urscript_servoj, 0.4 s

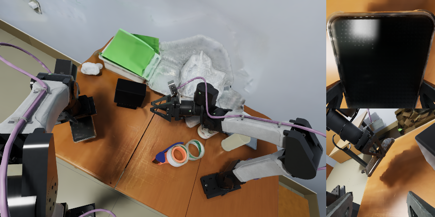R joints 29 87 42 24 -44 22, 299 -15 195, 26 93 -27, 72 -37 -59, 57. L joints -7 97 68 -49 9 -16, 335 240 95, 16 -18 -97, 12 -97 20, 79. Camera 12 201 711, 44 -39 -81, -24 -92 32
servoj([0.4999, 1.5270, 0.7256, 0.4187, -0.7625, 0.3853]) # right
rq_move(93) # right
servoj([-0.1272, 1.6988, 1.1782, -0.8623, 0.1632, -0.2832]) # left
rq_move(29) # left

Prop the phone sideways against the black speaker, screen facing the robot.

rq_move(96) # right
servoj([-0.2708, 1.4272, 0.9679, -0.4642, 0.2204, -0.8705]) # left
rq_move(103) # left
